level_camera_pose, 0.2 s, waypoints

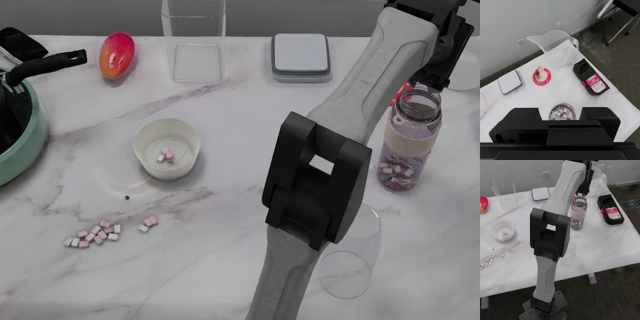R 273 715 701, 35 78 52, 83 0 -56, 24. Camera 941, 0 79 62, 100 0 0
R568679425535578552583500444024

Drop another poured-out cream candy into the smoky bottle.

R568674424536576554583500444024
